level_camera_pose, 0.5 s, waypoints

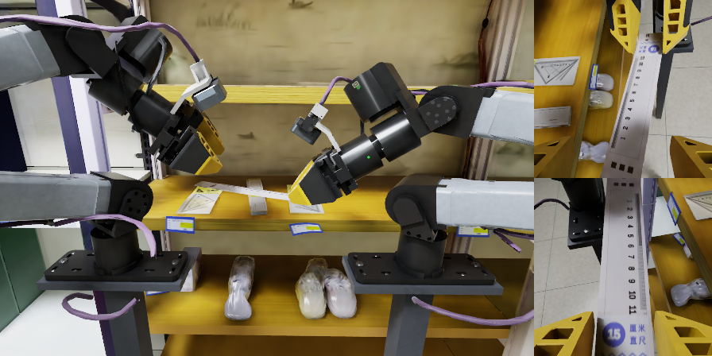R 47 171 459, -83 54 10, 17 8 98, 34. L -80 115 473, 78 61 16, 6 18 -98, 56. Camera 282, 0 31 95, 100 0 0
R512543365417554510517508598034 L480529368578561516506518402056

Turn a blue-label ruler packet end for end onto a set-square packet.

R515547381432557546558505581030 L479528367579561509502512401057
